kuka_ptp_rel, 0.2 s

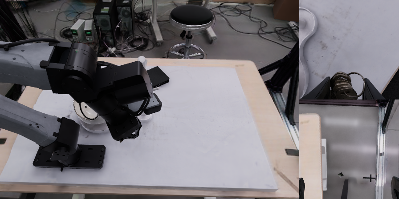R joints -13 77 99 -84 -6 -10, 273 -446 318, 47 0 -88, -2 -100 -1, 98. L joints -84 53 42 -62 -7 -22, 38 217 121, 15 -29 -95, -88 -48 1, 38. Camera -223 165 563, 63 1 -77, 3 -100 1

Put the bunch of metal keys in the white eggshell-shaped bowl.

L: PTP_REL {A1 10.47, A2 -8.81, A3 1.10, A4 -6.65, A5 1.98, A6 6.98}
L: GRIP(34.9)
